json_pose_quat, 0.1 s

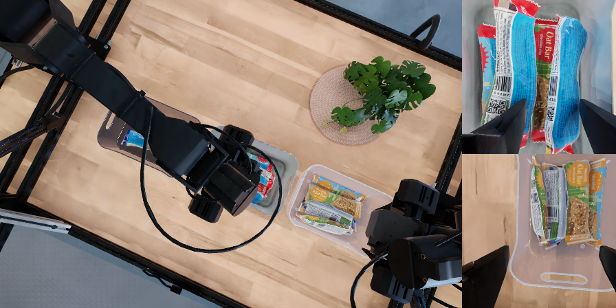R -92 -260 145, -8 23 -97, 100 4 -8, 69. L -106 18 54, 1 -35 -94, -100 0 -1, 41. Camera -120 17 697, 9 4 -99, 41 -91 0
{"right": {"position": [-0.092, -0.260, 0.145], "rotation": [0.111, -0.692, -0.711, -0.055], "gripper": 0.069}, "left": {"position": [-0.106, 0.018, 0.054], "rotation": [0.122, 0.695, -0.696, 0.131], "gripper": 0.041}}

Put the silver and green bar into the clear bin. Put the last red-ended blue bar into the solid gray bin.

{"right": {"position": [-0.092, -0.261, 0.148], "gripper": 0.070}}
